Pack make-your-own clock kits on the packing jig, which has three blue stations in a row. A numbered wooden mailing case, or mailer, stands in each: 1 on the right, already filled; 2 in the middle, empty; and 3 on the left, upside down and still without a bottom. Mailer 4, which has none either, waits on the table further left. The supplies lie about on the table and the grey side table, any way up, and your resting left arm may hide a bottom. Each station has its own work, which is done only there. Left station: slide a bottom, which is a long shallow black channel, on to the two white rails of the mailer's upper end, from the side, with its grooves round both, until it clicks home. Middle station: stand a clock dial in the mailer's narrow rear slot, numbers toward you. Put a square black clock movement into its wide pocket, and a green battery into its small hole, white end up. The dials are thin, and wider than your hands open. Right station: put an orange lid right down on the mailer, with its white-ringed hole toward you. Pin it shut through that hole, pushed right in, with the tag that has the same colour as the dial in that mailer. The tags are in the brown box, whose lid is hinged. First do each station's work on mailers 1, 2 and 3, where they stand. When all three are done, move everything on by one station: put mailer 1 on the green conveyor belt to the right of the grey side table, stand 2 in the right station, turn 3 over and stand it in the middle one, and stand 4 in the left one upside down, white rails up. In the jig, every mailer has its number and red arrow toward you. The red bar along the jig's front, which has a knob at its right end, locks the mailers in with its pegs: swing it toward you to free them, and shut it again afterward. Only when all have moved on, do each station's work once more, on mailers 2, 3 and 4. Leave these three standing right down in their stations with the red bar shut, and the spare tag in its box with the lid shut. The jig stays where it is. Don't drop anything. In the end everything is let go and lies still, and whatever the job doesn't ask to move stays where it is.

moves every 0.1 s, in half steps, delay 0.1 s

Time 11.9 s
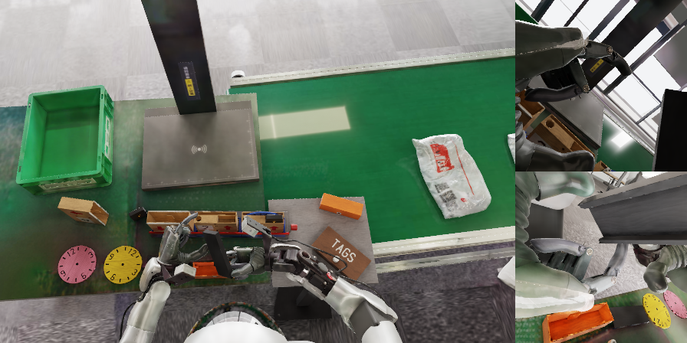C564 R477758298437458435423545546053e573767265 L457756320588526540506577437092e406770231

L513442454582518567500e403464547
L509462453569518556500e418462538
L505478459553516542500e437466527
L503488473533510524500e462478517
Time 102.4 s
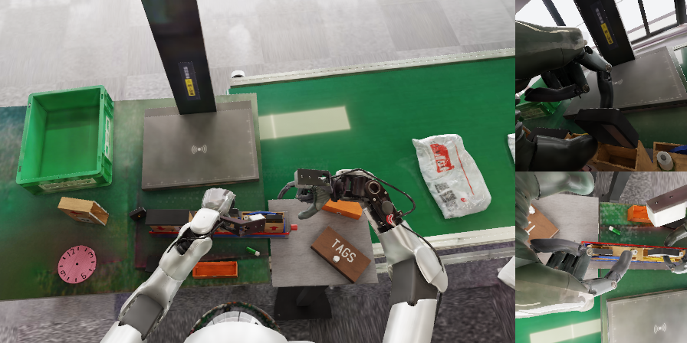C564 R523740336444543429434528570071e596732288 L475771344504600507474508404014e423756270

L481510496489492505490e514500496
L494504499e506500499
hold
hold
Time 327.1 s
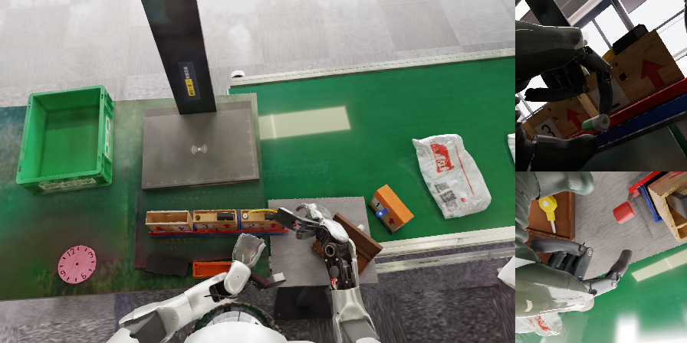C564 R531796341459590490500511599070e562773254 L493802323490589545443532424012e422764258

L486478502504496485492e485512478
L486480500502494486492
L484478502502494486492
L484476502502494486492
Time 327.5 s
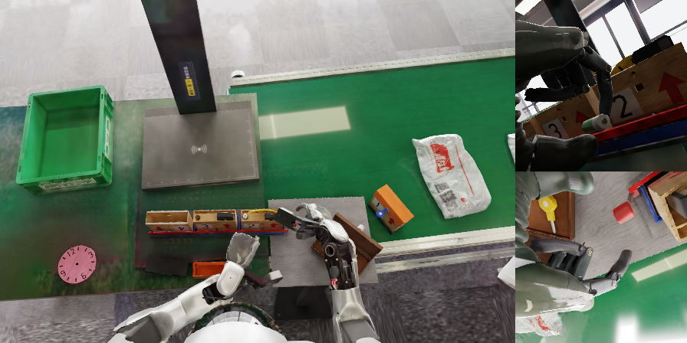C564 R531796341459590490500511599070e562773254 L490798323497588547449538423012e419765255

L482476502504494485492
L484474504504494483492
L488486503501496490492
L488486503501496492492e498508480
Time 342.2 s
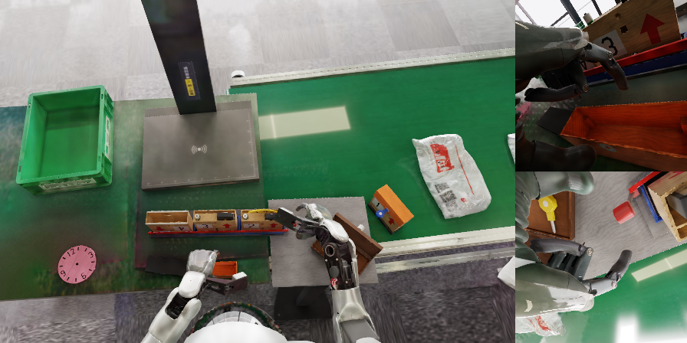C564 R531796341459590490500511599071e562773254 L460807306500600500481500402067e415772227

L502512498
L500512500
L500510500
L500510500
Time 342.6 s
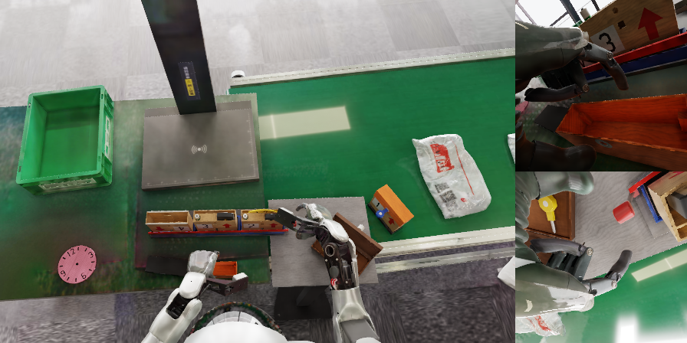C564 R531796341459590490500511599071e562773254 L460809306500600500481500402067e415772227

L500510500
L502512500
L502512500
L502510500
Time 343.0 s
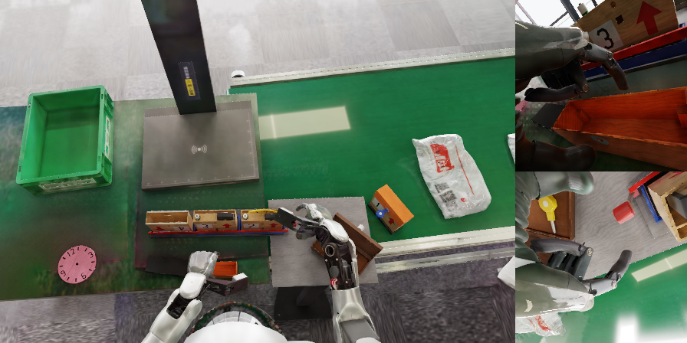C564 R531796341459590490500511599071e562773254 L460812306500600500481500402067e415771227

L502504500500500502460
L500500500500500502460
L502500500500500500460
L502500500500500500460
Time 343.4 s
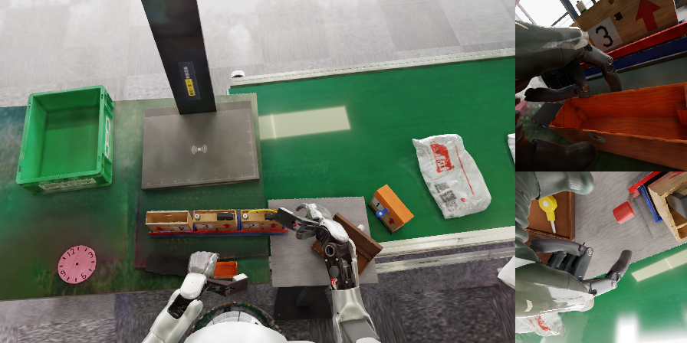C564 R531796341459590490500511599071e562773254 L460812306499600500481500402046e415771227

L502500500500500500460
L502500500500500500460
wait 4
L500488502
L500476502
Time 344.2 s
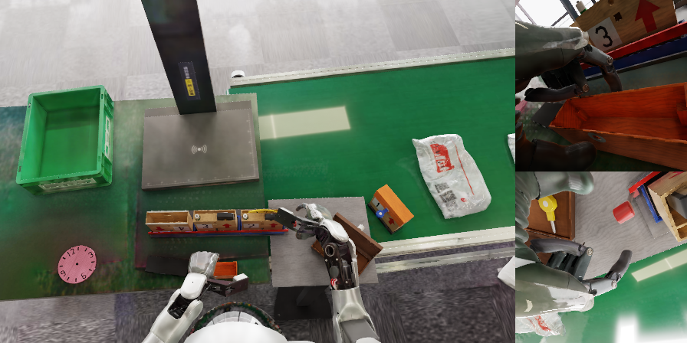C564 R531796341459590490500511599071e562773254 L460812306499600500481499402046e415771227

L502468502
L500468502
L500470502
L500470504
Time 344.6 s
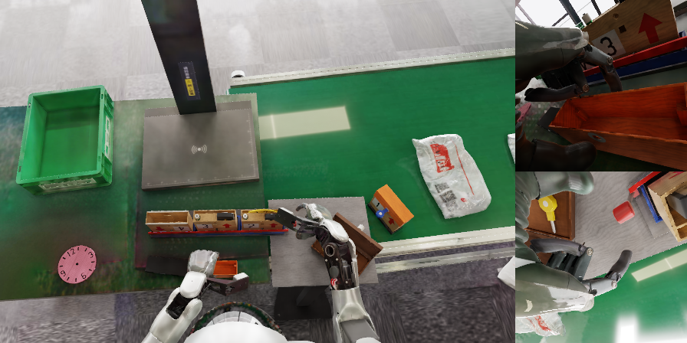C564 R531796341459590490500511599071e562773254 L461807306499600500481499402046e416772227

L500470504
L501468506
L502468504
L503468506
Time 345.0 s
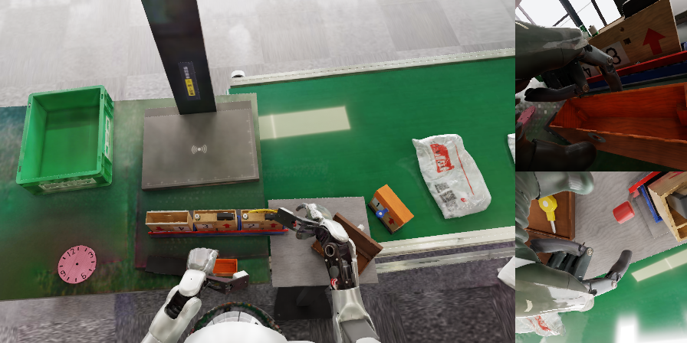C564 R531796341459590490500511599071e562773254 L461801306499600500481499402046e417772228

L500478504
L498488504e512500497
L498496500e509500495
hold
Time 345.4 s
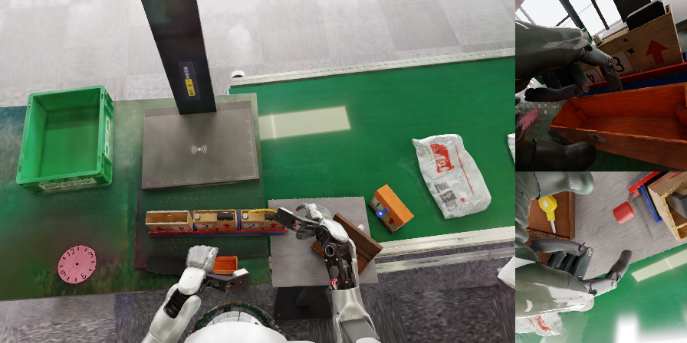C564 R531796341459590490500511599071e562773254 L461798307499600500481500402046e418771228

hold
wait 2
L504500500500500496490e500500500
L516504496497504490490e502500500
L532506494494508481490e502500502
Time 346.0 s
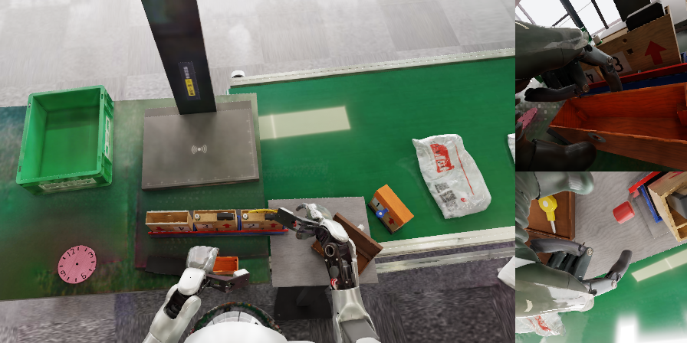C564 R531796341459590490500511599071e562773254 L462797306501600500480500402046e419771228

L549506490488510469490e504500504
L561502489487510461490e505500506
L569494486487512453490e505500506
L571486486486512445490e507500505
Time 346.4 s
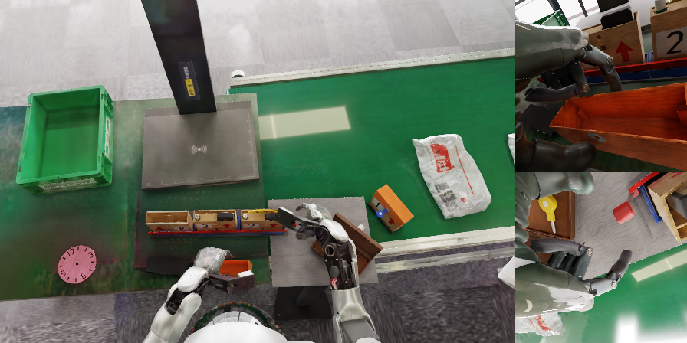C564 R531796341459590490500511599071e562773254 L473798304525596491473498404046e420771229

L569474490485508439490e507500507
L566464494484506435490e507500507
L557452502484502433490e509500509
L544444511484496431490e509500509
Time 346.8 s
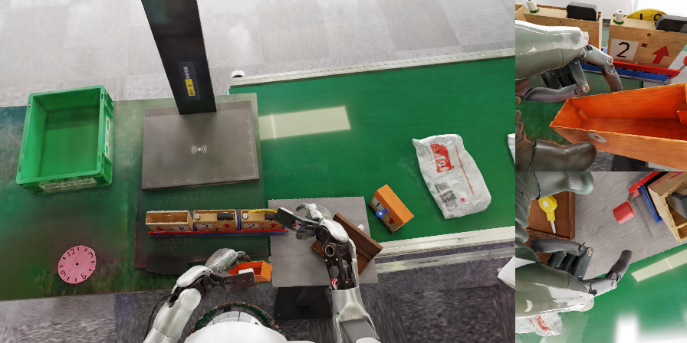C564 R531796341459590490500511599071e562773254 L488791301564574478466501406046e421771230

L529438521486492431490e507500509
L511438529486486431490e507498507
L494442537486482433490e507498507
L481450542487478439490e507498507
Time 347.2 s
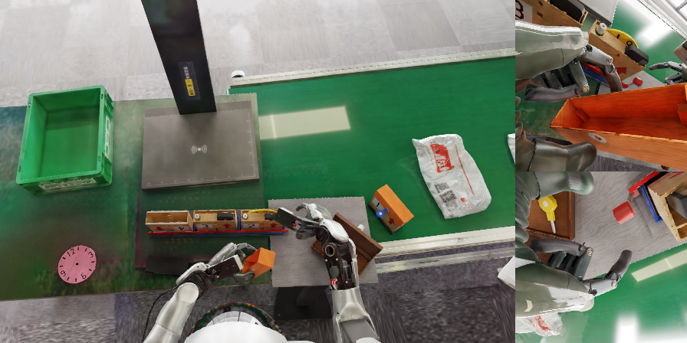C564 R531796341459590490500511599071e562773254 L492777307595523479477507403046e422771231

L469458548488476445490e507498507
L463466547488476449490e507498507
L459476545489474457490e507498507
L458486539490476465490e505498506
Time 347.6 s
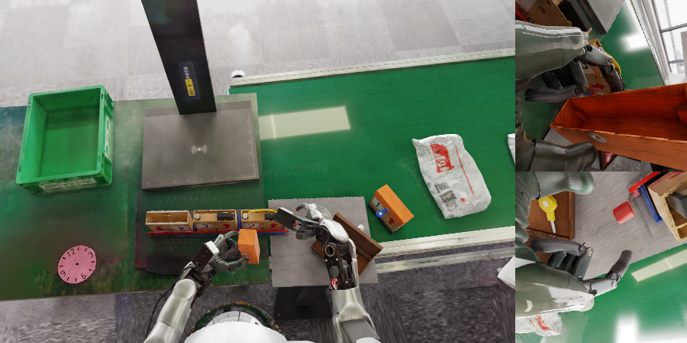C564 R531796341459590490500511599071e562773254 L486769315599489494495504400046e423771232

L463492532493480471490e505500506
L473498525494484481490e504500504
L483500514497492488490e502500502
L493500505e500500502
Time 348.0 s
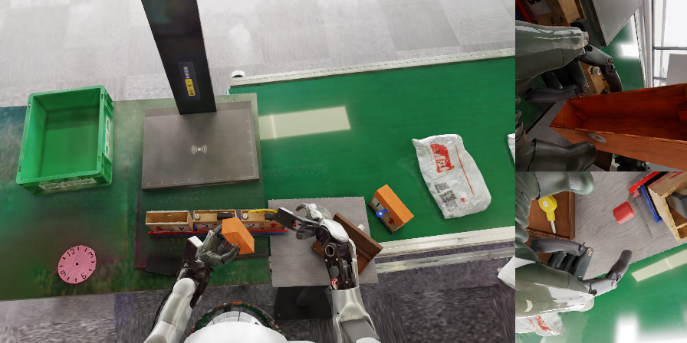C564 R531796341459590490500511599071e562773254 L479768321595471508508499400046e424771233

hold
hold
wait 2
R495478494499502510500e494500497
R488428481497506530500e477502489
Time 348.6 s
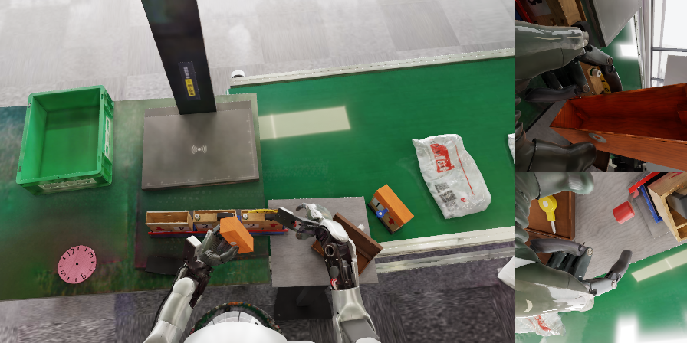C564 R531795341457590490500511599071e562773254 L479768321595470509509498400046e424771233

R486390467497506543500e464504482
R492408467500504534500e468502484
R498458482502502514500e483502490
R499494494
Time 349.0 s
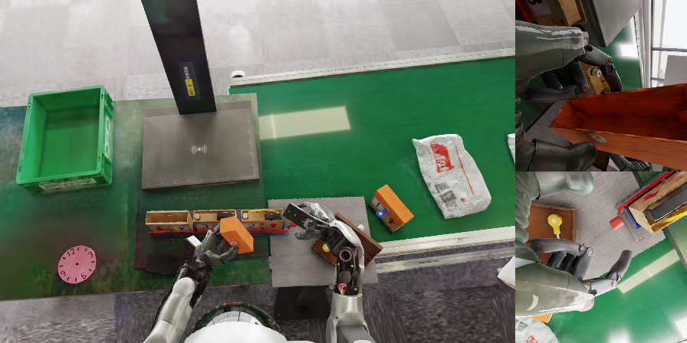C564 R530778336438578490501513599071e557773252 L479768321595470509509498400046e424771233

hold
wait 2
R492500497500498504500e500500498
R469496494502492516500e499502492
R438492485504486532500e501504488
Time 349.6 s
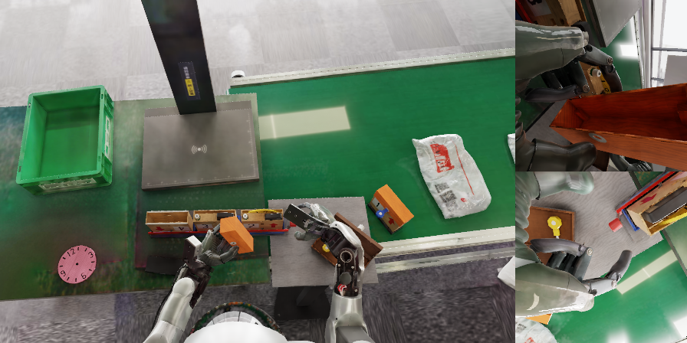C564 R528777335436576490499512599071e556774251 L479768321595470509509498400046e424771233

R417488475503482544500e502506480
R407486464502480556500e503508473
R409482460499482564500e503508470
R421482457494488569500e504508465
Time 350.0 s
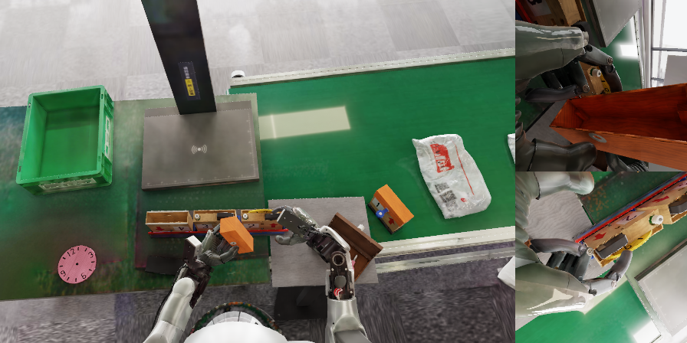C564 R511772330414549483483505598071e557775247 L479768321595470509509498400046e424771233

R435484457490496572500e504508463
R453494463484504572500e506508461
R472508471478510567500e506506463
R490522479474516557500e504506465
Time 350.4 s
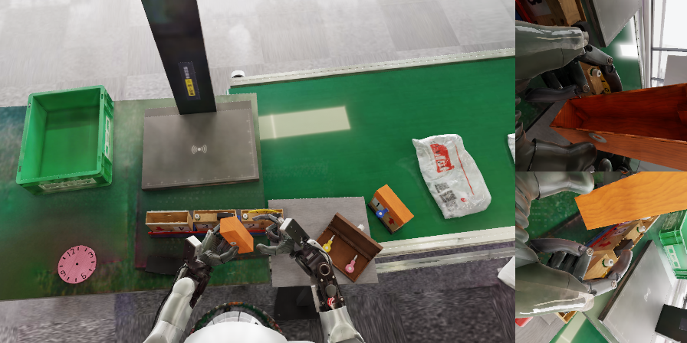C564 R499768323402497481481502598071e557776240 L479768321595470509509498400046e424771233

R500536484473520549500e504504465
R506546485474522539500e504504469
R509548487475520527500e505502473
R509542489480516518500e504502479
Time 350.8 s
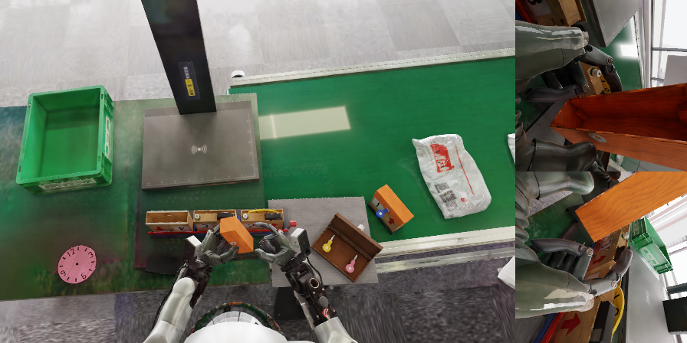C564 R499774320408462499493514599071e558777234 L479768321595470509509498400046e424771233

R505530493487510510500e503500488
R502516498494504503500e502500496
R502504500
R500502500
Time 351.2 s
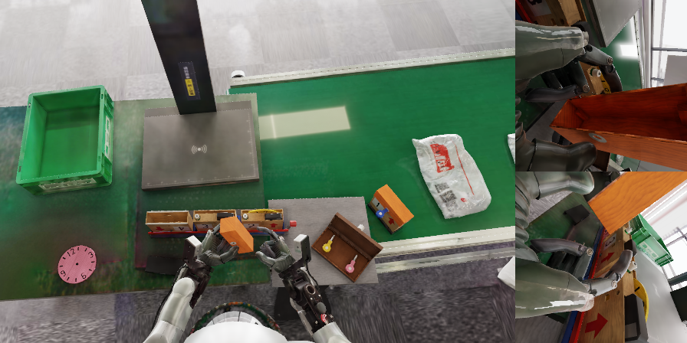C564 R500778319411456508498521598071e558777232 L479768321595470509509498400046e424771233

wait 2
R494502499
R488502499502502498500
R484500500
R484498500
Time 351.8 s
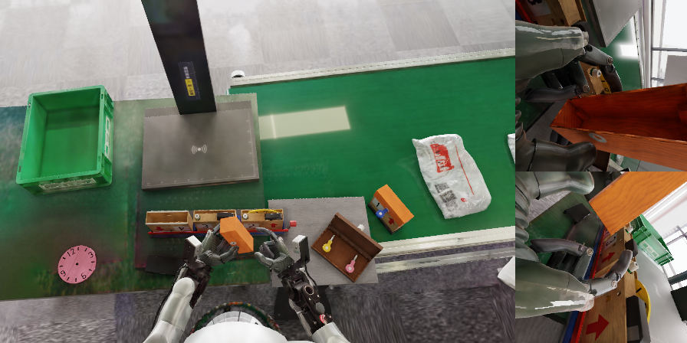C564 R499779319410457508499521598071e557777232 L479768321595470509509498400046e424771233

R486498502
R486498502e508500513
R488498501e510500515
R492500501504500498500
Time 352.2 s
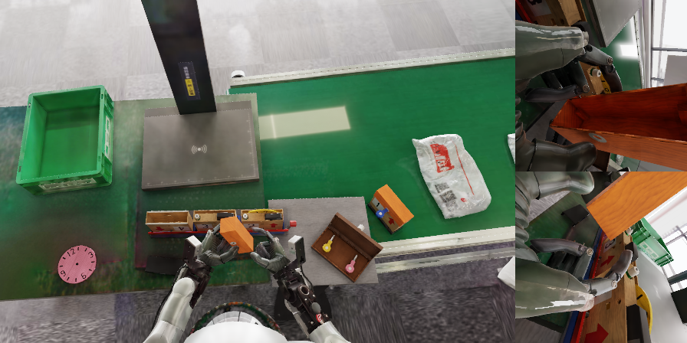C564 R496779319410456508499521598071e556777233 L479768321595470509509498400046e424771233

R492500501
R490500501
R490498501
R490498501
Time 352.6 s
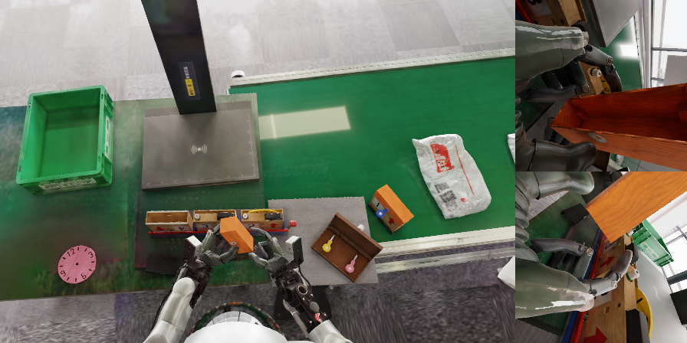C564 R494779319410457508499520598071e557777234 L479768321595470509509498400046e424771233

R490498501
R490500501e508500513
R490500501e508500513
R492500503
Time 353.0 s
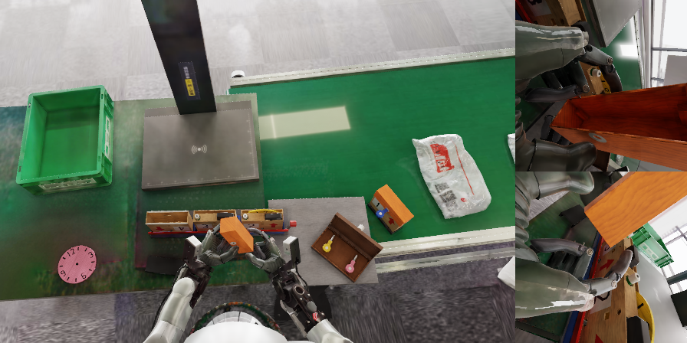C564 R492779318410457508499520598071e556777235 L479768321595470509509498400046e424771233

R494498503
R494498501500500500460
R498498500500500500460
R498500502500500498460
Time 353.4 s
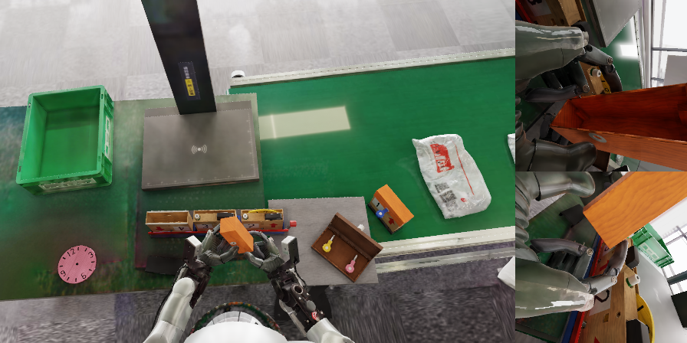C564 R491779319410457508499520598048e556777236 L479768321595470508508498400046e424771233

R498500500500500500460
R498500500500500500460
R498498500500500500460
hold
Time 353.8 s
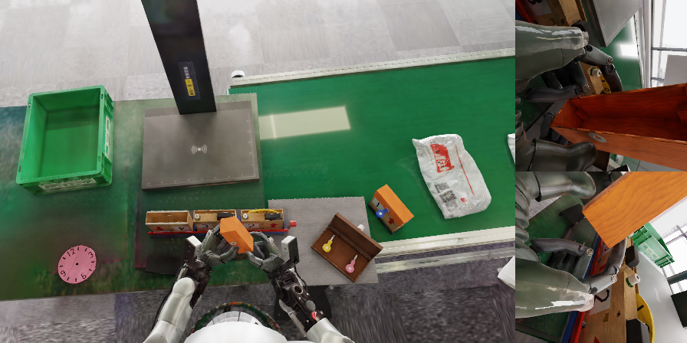C564 R491779319410457508500520598045e556777236 L479768321595469509508498400046e424771233

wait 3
L500500500500500502530
L502500500500500502530
L502500500500500500523
L500500500500500500506
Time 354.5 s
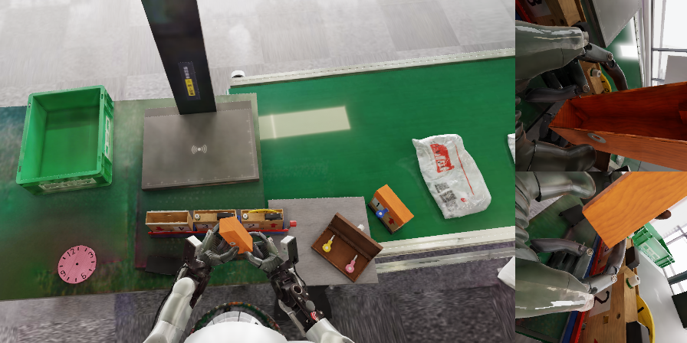C564 R491779319410457508499520598045e556777236 L479768321595470509509499400066e424771233

hold
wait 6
L490500499
L480500498
L473502497
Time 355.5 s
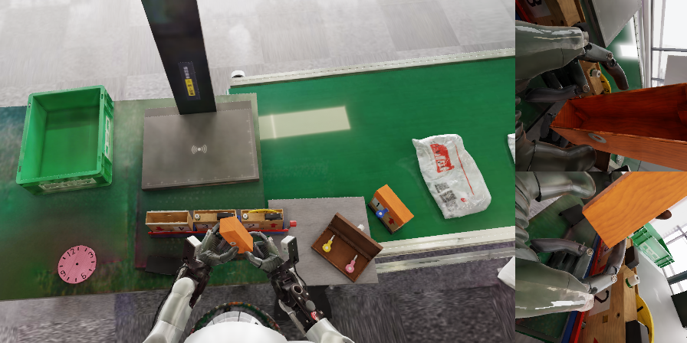C564 R491779319410457508499520598045e556777236 L478768321595470508509499400068e423771233

L475502497
L478502499e468502502
L480502498e466500504
L484502498
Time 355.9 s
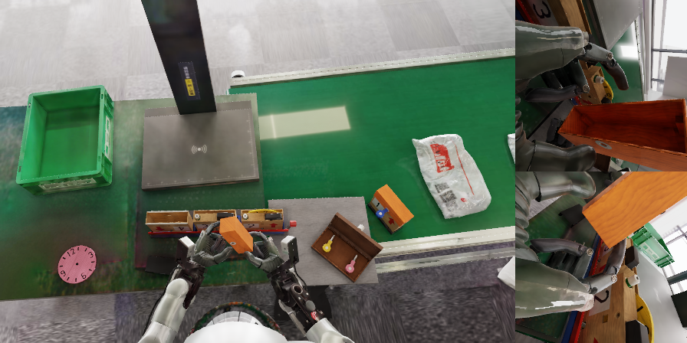C564 R491779319410457508499520598045e556777236 L473768321595470509509498400068e420771232

L488500499
L488490499
L484478498
L481476496
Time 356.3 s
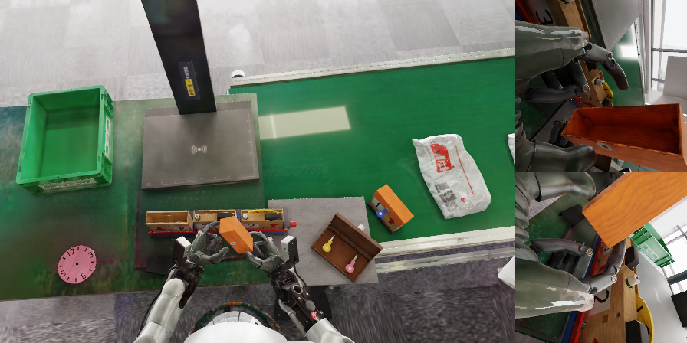C564 R491779319410457508499520598045e556777236 L471766321595470508508499400068e416771232

L481476496
L486486498e480500498
L492496501e484500502
hold
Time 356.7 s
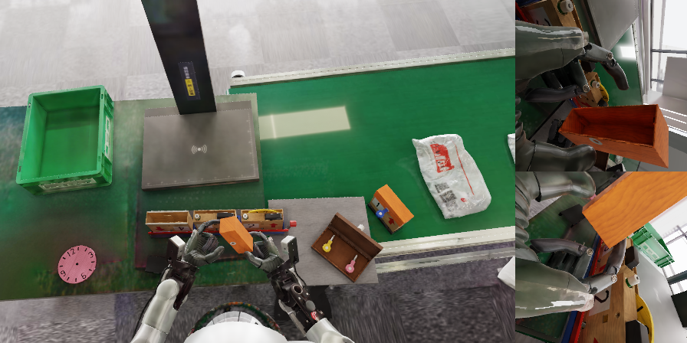C564 R491779319410457508499520598045e556777236 L468763320595470509509498400068e414771231

hold
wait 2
L502508498503504508500e493500505
L507532493511516529500e472496521
L507566487521530556500e448490540
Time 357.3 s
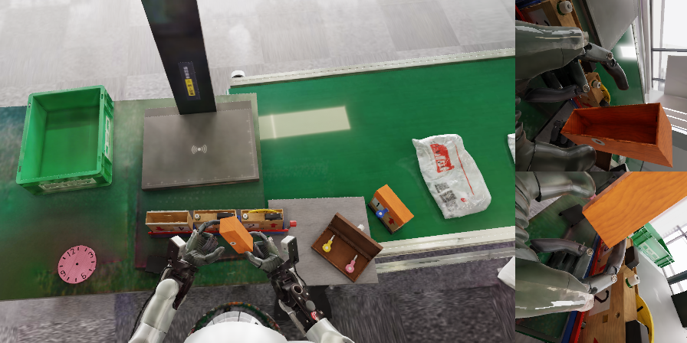C564 R491779319410457508499520598045e556777236 L469764320597475505506501400068e411771233

L490594487522538572500e432482552
L465608490519538576500e428476555
L447600496512532567500e437474548
L454566499507520543500e459480531
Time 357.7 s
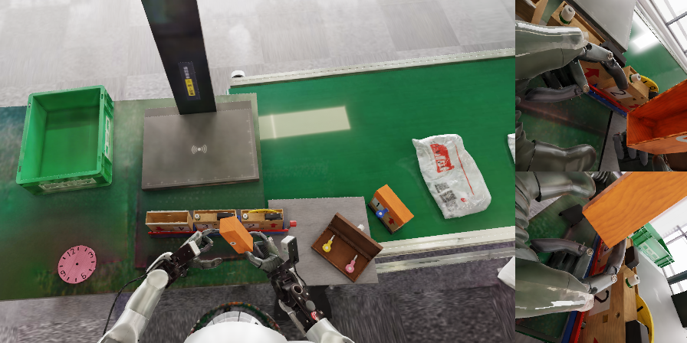C564 R491779319410457508499520598045e556777236 L466784316595524480476510403068e400768241

L478524503502508518500e483492514
L496504500
hold
hold
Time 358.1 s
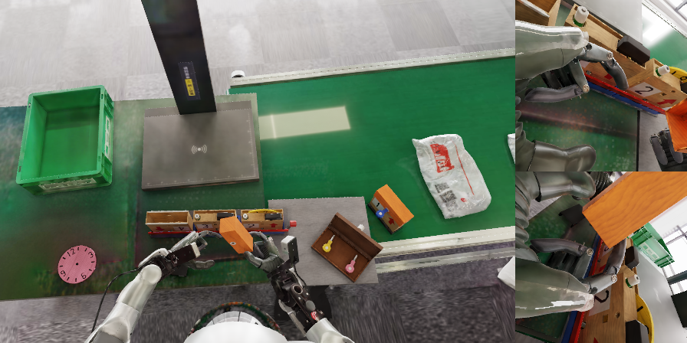C564 R491779319410457508499520598045e556777236 L462790316589537474469508405068e396766244

hold
R500498500502498498490e500500502
R498490504506496495490e498500504
R495478509511494493490e497498510
R491464513519490488490e494498517
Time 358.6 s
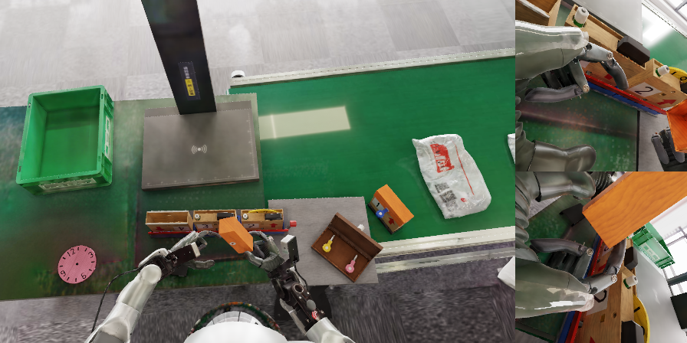C564 R491778319409459505498518598045e556776237 L462789317589537474469508405068e396766244

R490458517522488483490e490496519
R492456521524488479490e488496521
R493458523527488473490e487494524
R497462525526490465490e487494528
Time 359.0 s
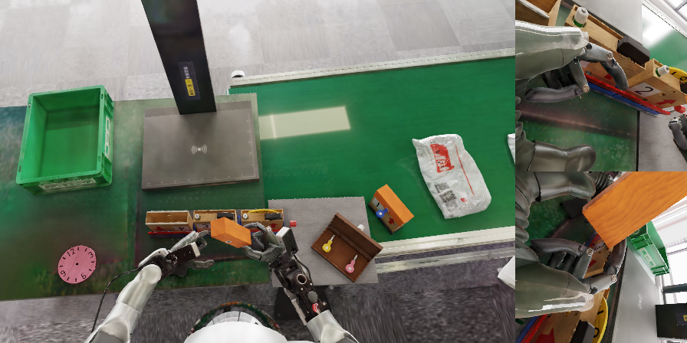C564 R489770322404473492491502600045e554776240 L462789317589537474469508405068e396766244

R501470530524492461490e487492528
R510482535521494455490e487492530
R519492540519498452490e485490530
R529498545514504450490e485490528
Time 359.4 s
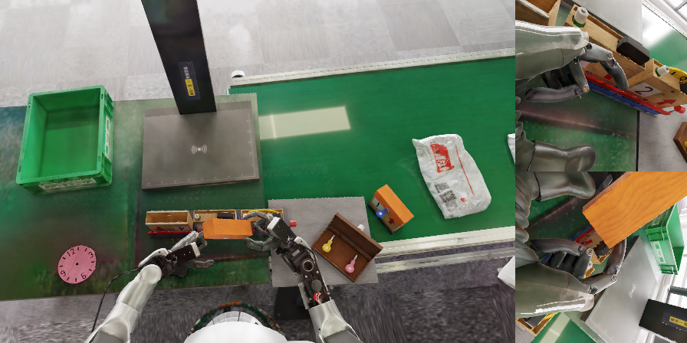C564 R491767328401506484483491598045e552774246 L462789317589537474469508405068e396766244

R538506548510508448490e485488528
R548512549506510449490e487488528
R556514548500514452490e487488526
R561514543497516456490e488490521
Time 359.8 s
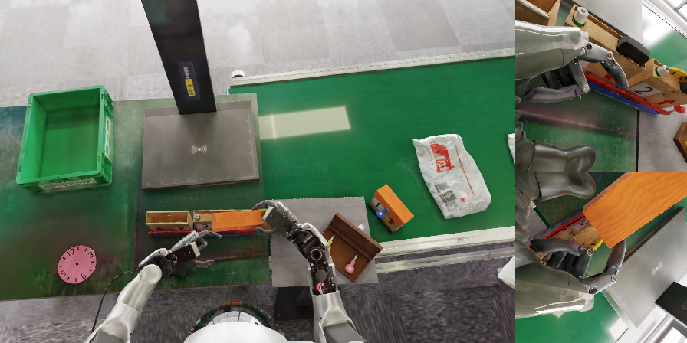C564 R500770337410543490485492599045e550772251 L462789317589537474469508405068e396766244

R563514537495516460490e488490519
R560514531494516466490e490490517
R551510524495514474490e491492513
R538506516496512480490e495494509
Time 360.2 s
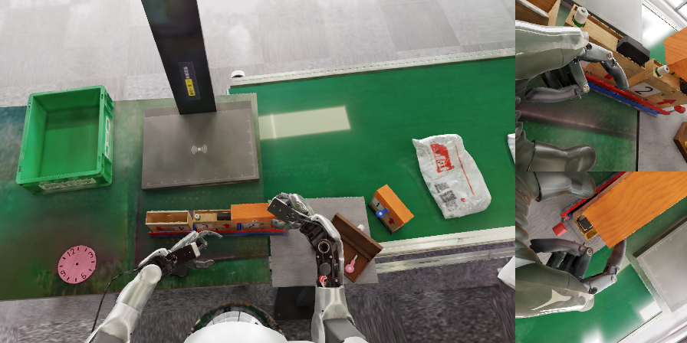C564 R512774344425566497495498600045e548770255 L462789317589537474469508405068e396766244

R523504509497508488490e497496506
R509500505e498498502
hold
hold
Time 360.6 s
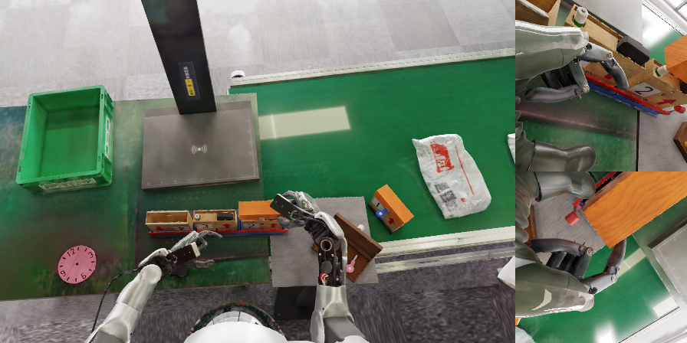C564 R516775346430571499499500600045e547770256 L462789317589537474469508405068e396766244

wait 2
R502510498504500502490
R506518495506500503490
R505524493
R505522491506500503490e538514483
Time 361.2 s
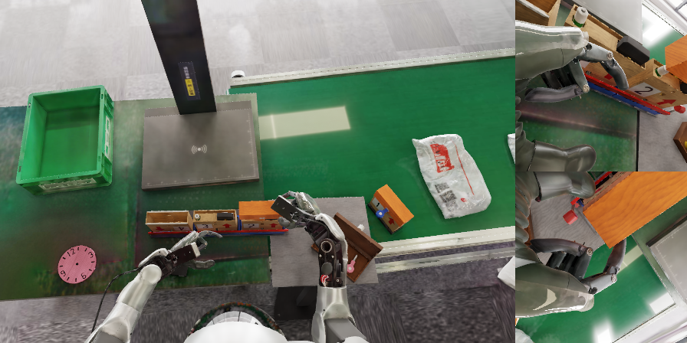C564 R517776346429570501499497600045e549771255 L462789317589537474469508405068e396766244

R503518492511500507490e546516481
R513528488508500503490
R507520491506500503490
R504518496
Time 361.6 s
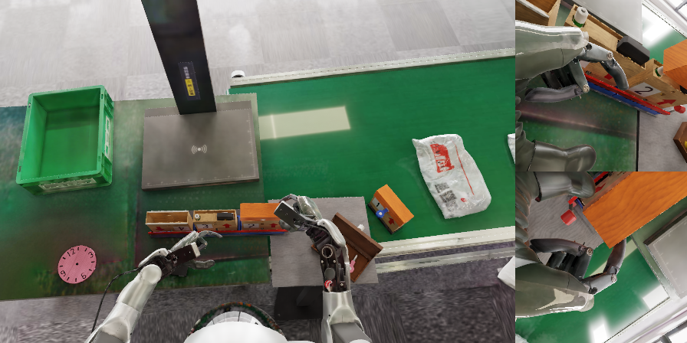C564 R518778345426566506500490600045e555773252 L462789317589537474469508405068e396766244

R500518498e522504497
R500516498e526504499
R504514498
R500510500
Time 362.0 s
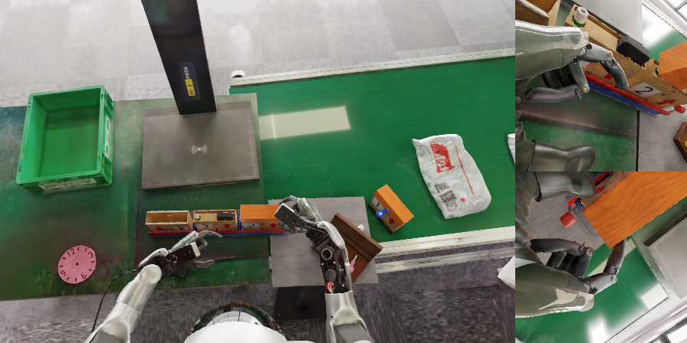C564 R518780344425566507500489599045e558773251 L462789317589537474469508405068e396766244

R494506503
R493504505
R495502507496500498490e512496513
R497504506490500497490e512496517
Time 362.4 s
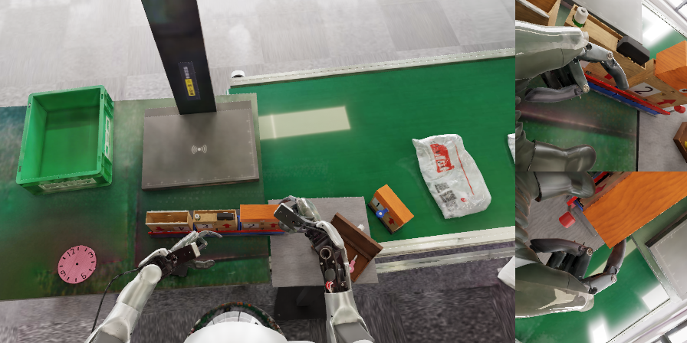C564 R517782345425566506500490600045e558773252 L462789317589537474469508405068e396766244

R501506506485500496490
R499504506485500496490
R498500504492500497490
R498500502498500496490
